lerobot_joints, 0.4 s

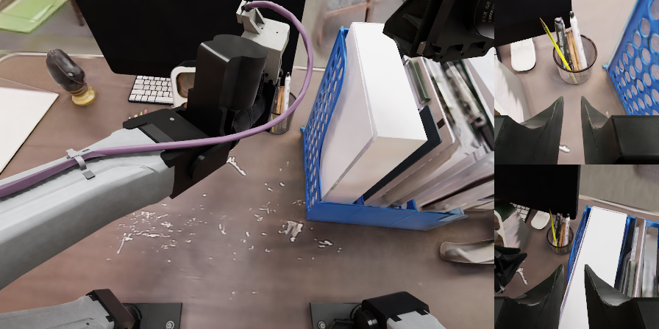R joints 10 65 89 -44 0 0, 317 -173 405, 93 17 -34, 18 -98 0, 20. L joints -40 86 62 2 -14 -6, 376 -33 219, 84 -39 -37, -42 -91 1, 17. Camera 55 -1 557, 48 0 -88, 0 -100 0
{"right_j1.pos": 10.2, "right_j2.pos": 64.7, "right_j3.pos": 89.1, "right_j4.pos": -44.2, "right_j5.pos": 0.4, "right_j6.pos": -0.2, "right_grip.pos": 23, "left_j1.pos": -39.7, "left_j2.pos": 85.8, "left_j3.pos": 61.6, "left_j4.pos": 1.8, "left_j5.pos": -13.6, "left_j6.pos": -5.9, "left_grip.pos": 20}

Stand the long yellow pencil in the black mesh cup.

{"right_j1.pos": 10.2, "right_j2.pos": 64.7, "right_j3.pos": 89.1, "right_j4.pos": -44.2, "right_j5.pos": 0.4, "right_j6.pos": -0.2, "right_grip.pos": 24, "left_j1.pos": -39.7, "left_j2.pos": 86.2, "left_j3.pos": 61.7, "left_j4.pos": 1.7, "left_j5.pos": -13.7, "left_j6.pos": -6.0, "left_grip.pos": 21}
